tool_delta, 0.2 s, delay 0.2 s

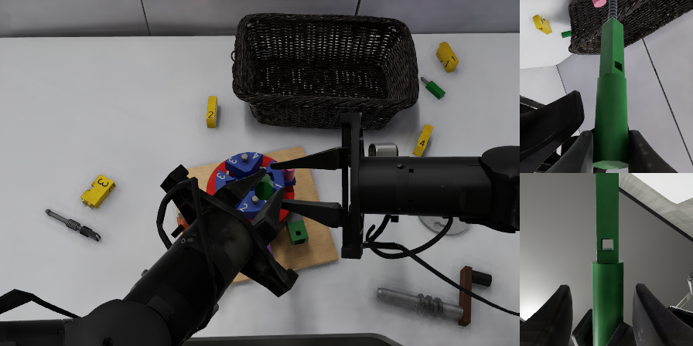R 28 451 243, -95 26 15, 2 57 -82, 35. L 8 434 227, 44 41 80, -73 -36 59, 17. Camera 698, 1 87 50, 100 -1 0

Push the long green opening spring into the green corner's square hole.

R504502509499500500499 L500500500500500500483
